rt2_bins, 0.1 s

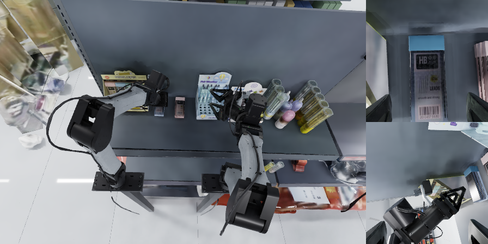R 287 -156 229, 71 68 -19, -16 -11 -98, 74. L 372 87 86, 52 -5 -86, -3 -100 4, 68. Camera -181 -26 844, 50 -1 -87, 2 -100 3

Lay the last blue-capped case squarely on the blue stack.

0 128 128 128 128 128 128 59 113 135 141 128 128 128 77
